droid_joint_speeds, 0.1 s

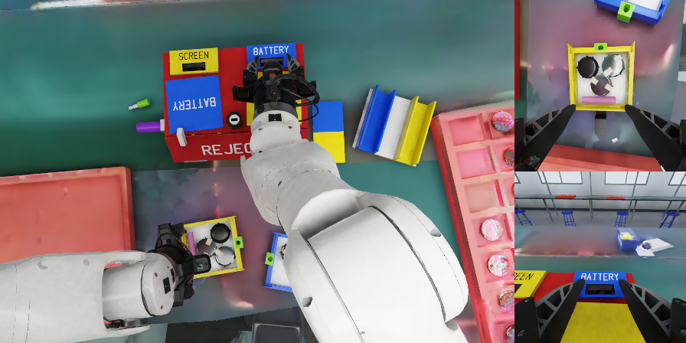R joints 22 -116 -80 -84 -166 -35 -15, 579 11 132, 85 5 -53, 6 -100 0, 55. L joints -30 -44 76 -138 -74 34 15, 208 188 60, 7 -8 -99, -98 -17 -6, 81. Camera 301 -1 868, 9 5 -99, 0 -100 -5

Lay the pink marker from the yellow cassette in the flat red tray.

[0.08, 0.00, 0.05, -0.11, 0.03, -0.03, -0.01, 0.32, 0.16, -0.06, -0.07, 0.07, -0.02, -0.03, 0.08, 0.00]
